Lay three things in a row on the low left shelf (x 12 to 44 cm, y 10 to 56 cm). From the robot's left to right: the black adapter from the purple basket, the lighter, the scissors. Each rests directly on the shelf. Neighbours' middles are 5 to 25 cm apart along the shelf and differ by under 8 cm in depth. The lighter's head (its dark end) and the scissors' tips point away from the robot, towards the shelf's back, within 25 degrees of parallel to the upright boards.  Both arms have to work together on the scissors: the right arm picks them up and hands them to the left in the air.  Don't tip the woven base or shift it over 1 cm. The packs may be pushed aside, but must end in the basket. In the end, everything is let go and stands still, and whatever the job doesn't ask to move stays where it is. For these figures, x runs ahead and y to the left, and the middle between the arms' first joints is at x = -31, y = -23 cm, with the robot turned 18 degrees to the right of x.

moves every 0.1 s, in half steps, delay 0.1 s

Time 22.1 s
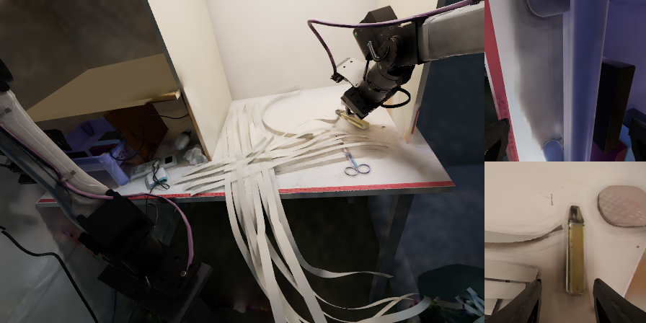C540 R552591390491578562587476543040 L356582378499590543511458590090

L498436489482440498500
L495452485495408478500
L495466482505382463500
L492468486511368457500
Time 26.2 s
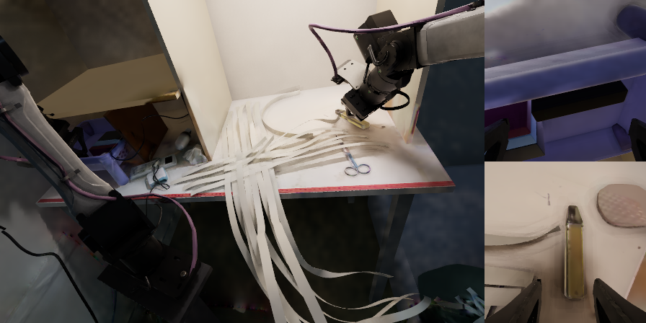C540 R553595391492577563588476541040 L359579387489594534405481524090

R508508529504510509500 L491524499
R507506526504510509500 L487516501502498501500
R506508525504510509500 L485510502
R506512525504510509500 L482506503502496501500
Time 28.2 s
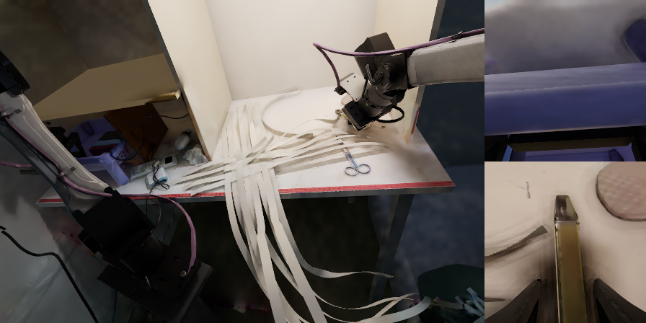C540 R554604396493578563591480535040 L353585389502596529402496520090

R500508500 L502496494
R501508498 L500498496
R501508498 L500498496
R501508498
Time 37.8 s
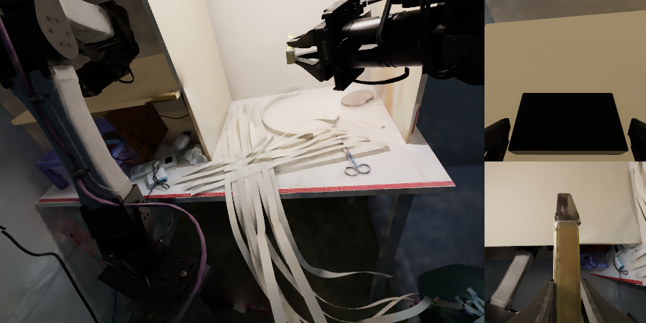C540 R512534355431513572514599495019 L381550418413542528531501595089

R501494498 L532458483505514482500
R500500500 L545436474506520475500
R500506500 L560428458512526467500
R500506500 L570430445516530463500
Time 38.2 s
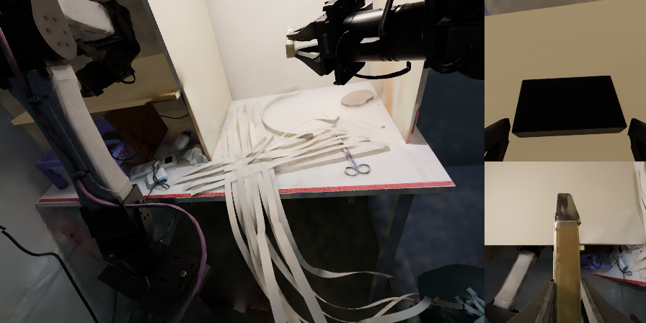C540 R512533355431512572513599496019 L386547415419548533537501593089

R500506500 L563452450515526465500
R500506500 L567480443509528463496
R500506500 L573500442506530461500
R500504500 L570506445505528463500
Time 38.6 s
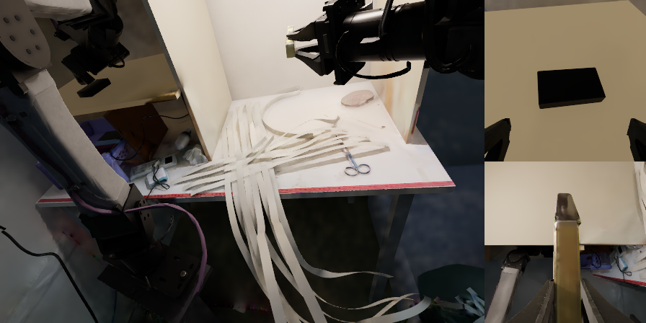C540 R512533355431512572513599497019 L394540407431556545548488587086

R500506500 L574494443509528460500
R500504500 L576486440511530460500
L571492444509528463500
L576492440509528460494
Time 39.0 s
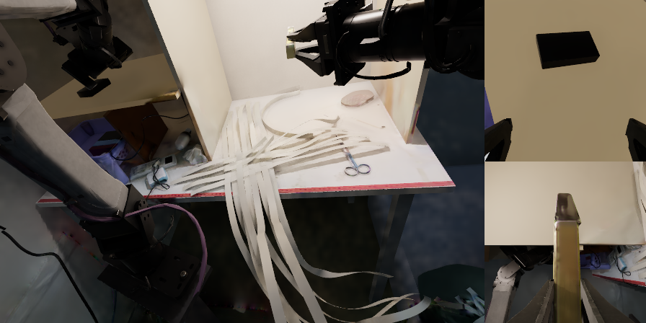C540 R512533354431512572514599496019 L403539399446563556556477580086

L579492439509530460494
L574498443506528461500
L577496438506530461500
L583494437507530459500
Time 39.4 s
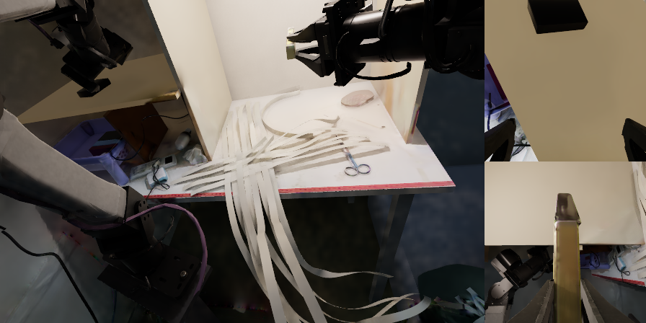C540 R512533354431513572514599496019 L412538391463567564561466571080

L576496440506528461500
L580494437506528461495
L587494437507532459495
L579498443505528463500
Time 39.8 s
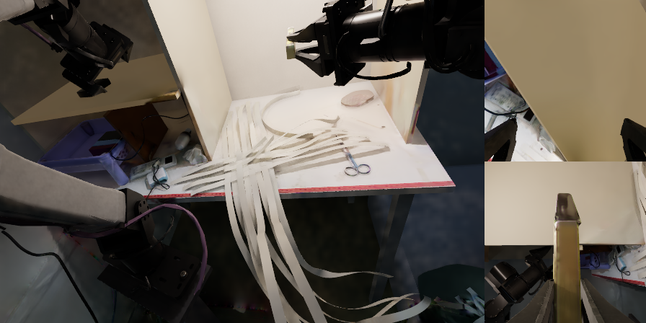C540 R512533355431513572514599496019 L422537383481569570564454562076

L586496443506530461500
L592494445506532457500
L584496449506528461500
L589492450506530461500
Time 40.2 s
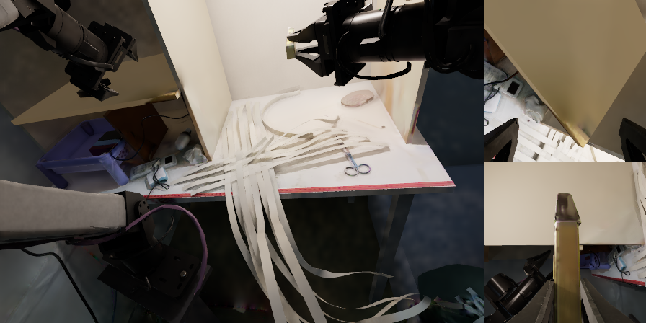C540 R512533355431513572514599496019 L432537376500568574563443552076

L595490451507532459500
L587492456505528463500
L592490456504528460500
L597488460505530458500
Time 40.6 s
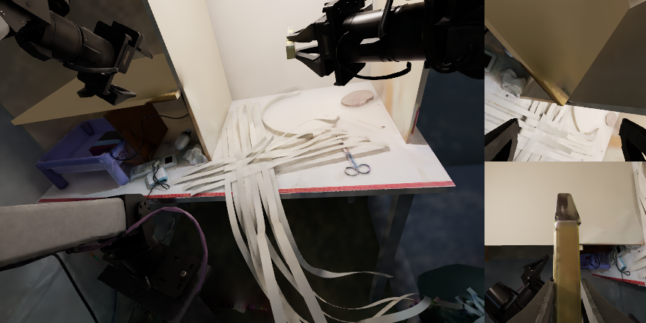C540 R512533355431513572514599496019 L443537370519564574561433542076

L589488464506526461500
L590484470509526460500
L594476475511526457500
L588474480511524460500
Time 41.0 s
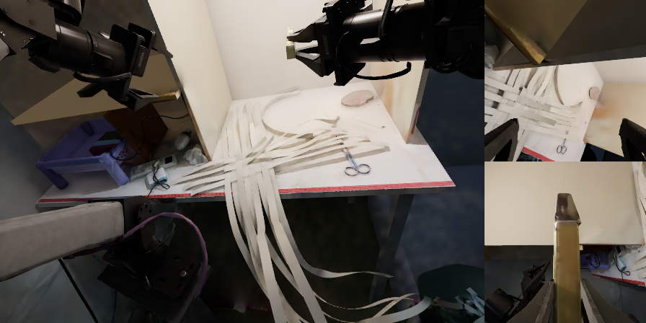C540 R512533355431513572514599496019 L456538365539559571556424533076

L591470484512524458500
L594468486512524458500
L587466487514524459500
L589460488514524456500
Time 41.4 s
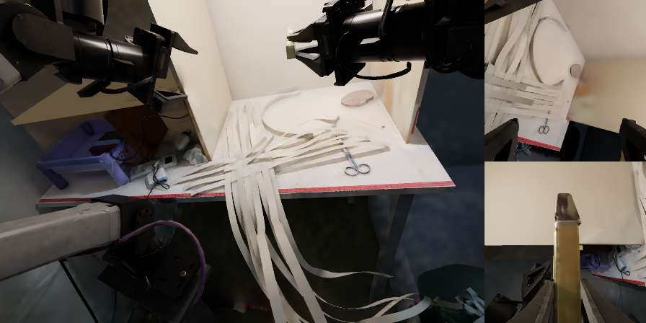C540 R512533355431513572514599496019 L470539363556551565548416524076

L591458487515524455500
L587456487515524458500
L589456488514524456500
L590452493515524455500
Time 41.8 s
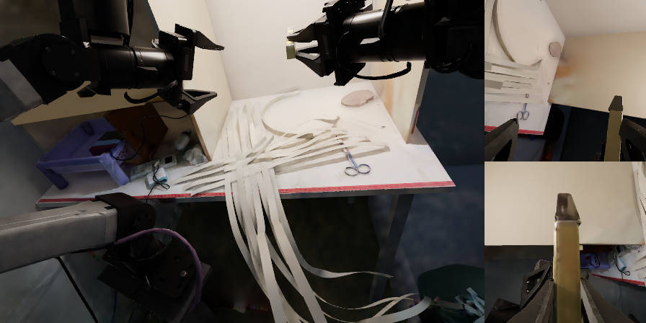C540 R512533355431513572514599496019 L483539361569539560537409517076

L583454493512524458500
L586454495512524458500
L587446498514526456500
L589446495516526456500
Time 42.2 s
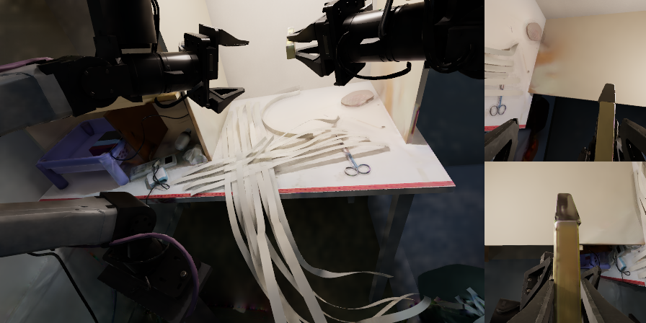C540 R512533355431513572514599496019 L496540362580528553526404512076

L565446494514522464500
L554442494514520464500
L546434494515520465500
L546444491513520468500
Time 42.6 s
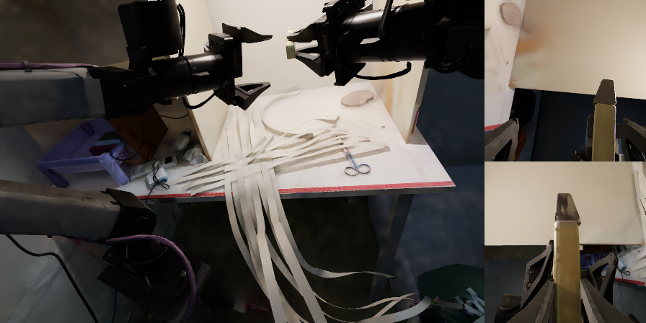C540 R512533355431513572514599496019 L505539364586518549516402508076

L541458488509520475500
L535456487508518477500
L527456487510516478500
L526460486508516479500
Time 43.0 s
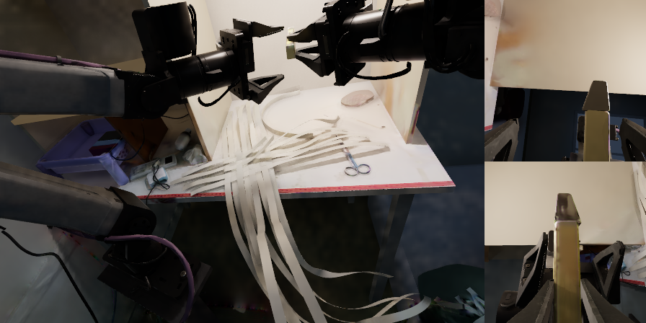C540 R512533355431513572514599496019 L510539365589512545510401505076

L523462486507516481500
L523466486506516483500
L521468485505516484500
L515468484506514487500
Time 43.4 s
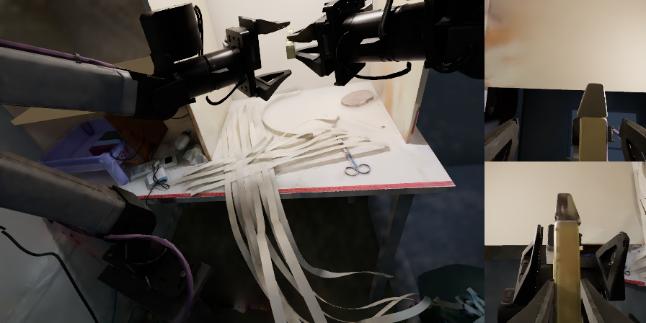C540 R512533355431513572514599496019 L513538366590507543506400504076

L509466482506512487500
L506466483505510489500
L506470483504510490500
L506472483503510492500
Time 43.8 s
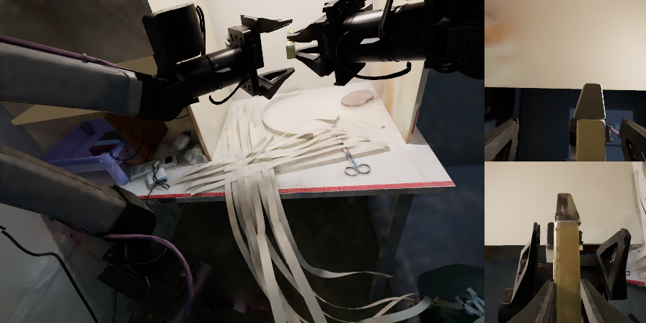C540 R512533355431513572514599496019 L514537365591505542504400503076

L504474486503508492500
L502478489504506493500
L500478493503504495500
L498482496
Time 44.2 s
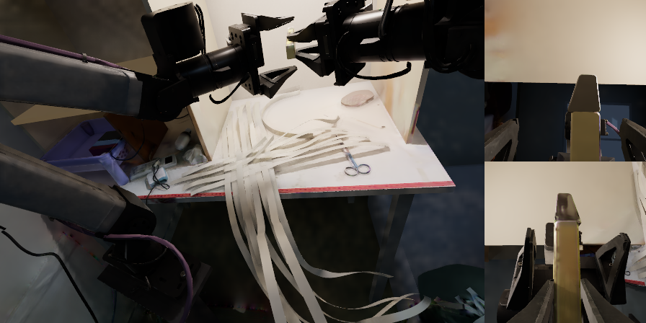C540 R512533355431513572514599496019 L515536364592503538502400502076

L498488499
L499494502
L500498504
L500498504
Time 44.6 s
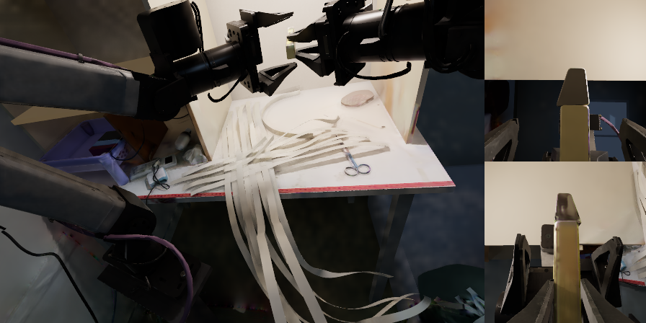C540 R512533355431513572514599496019 L515534363593502538501400502076

L501498503
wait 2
L501504503
L501504503
L499504502499498502460
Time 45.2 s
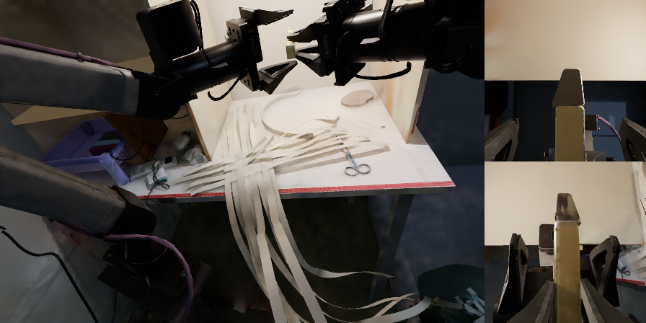C540 R512533355431513572514599496019 L515533363593501538501400501076

L499506502499498502460
L499506502499500502460
L500504500500500500464
L500502500500500500473
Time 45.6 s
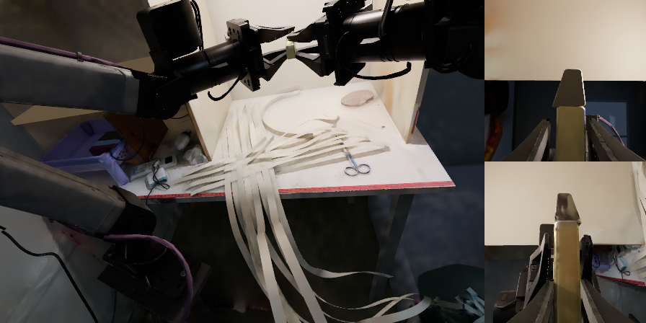C540 R512533355431513572514599496019 L515534363593501538501400501019

L500504500500500500482
L500504500500500500482
L500504500500500500482
hold
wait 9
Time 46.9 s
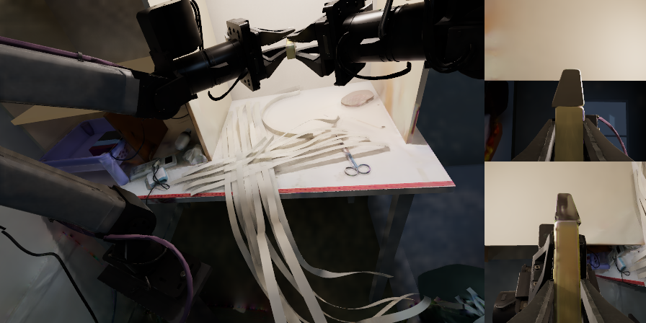C540 R512533355432513572514599496019 L515534363593501538501400501019

hold
hold
hold
hold
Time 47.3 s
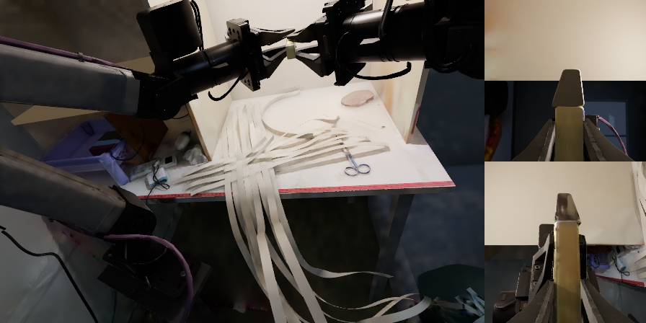C540 R512533355431513572514599496019 L515534363593501538500400501019

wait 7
R500500500502500501531
R500500500502500501531
R500502500500500500526
R500510500 L501494503
R500514500 L501490503
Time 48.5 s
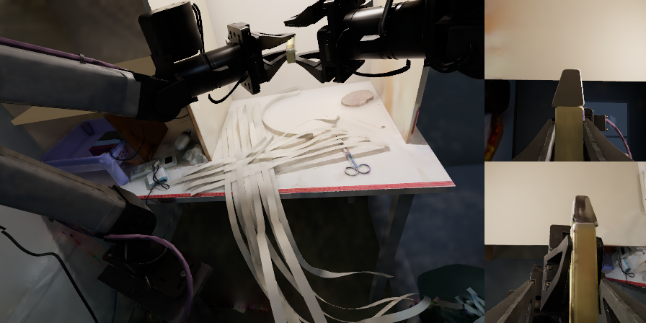C540 R512532355431510572513599498050 L515535363593502538502400502019

R500514500 L502490501
R500514500 L502490501
R526512486 L472488496504500509490
R550512473 L442488491506500520490
R564510467 L430484486506500525490
R549512472500496486500 L421480483510502530490
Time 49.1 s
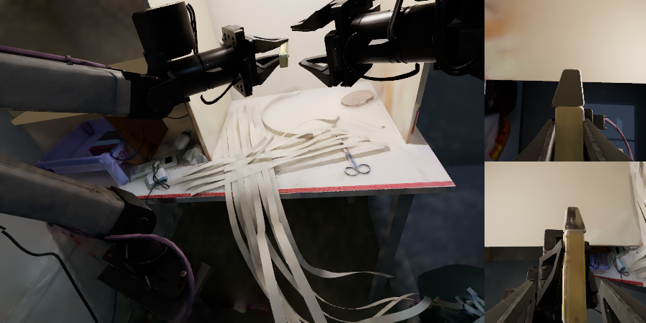C540 R518534353433513573514599495050 L508535363591508540508400501019

R521520478503492473500 L422496481506506539490
R501532479502490468500 L433512483501506539490
R499546483499490461500 L430518479502508542490
R499544483499492457500 L426522474501508543490
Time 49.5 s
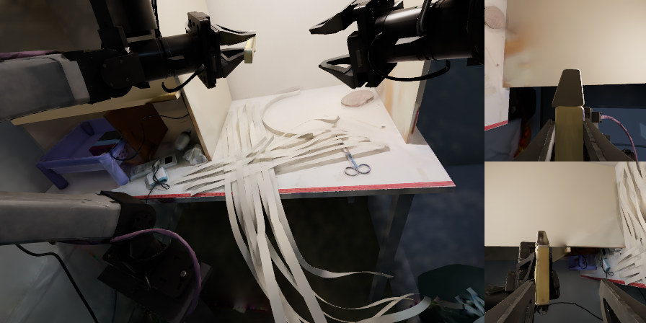C540 R521538351434521572525597494050 L496532363588521543524403497019

R501532487501492461500 L432516476501508539490
R500530488502492459500 L428510471504508538490
R499536487503492454500 L425510469505510541490
R499534487502494459500 L433510471504510535490
